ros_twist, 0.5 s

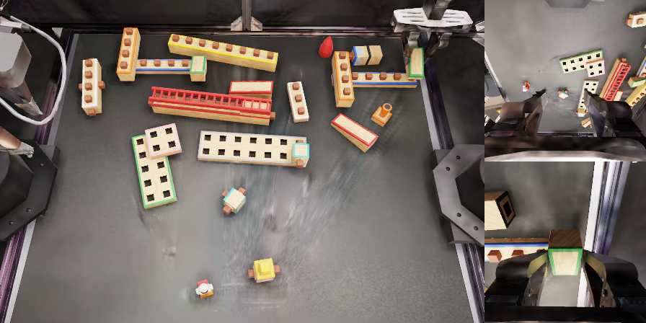R 305 -377 46, -23 0 -97, -1 -100 0, 31. L -8 288 281, 0 -31 -95, 100 1 0, 50. Camera -254 2 729, 41 0 -91, 1 -100 0

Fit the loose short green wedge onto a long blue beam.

right_twist: {linear: {x: 0.000, y: 0.000, z: -0.007}, angular: {x: 0.00, y: 0.00, z: 0.00}}
right_gripper: {position: 0.000}
left_twist: {linear: {x: 0.000, y: 0.000, z: 0.000}, angular: {x: 0.00, y: 0.00, z: 0.00}}
left_gripper: {position: 0.050}
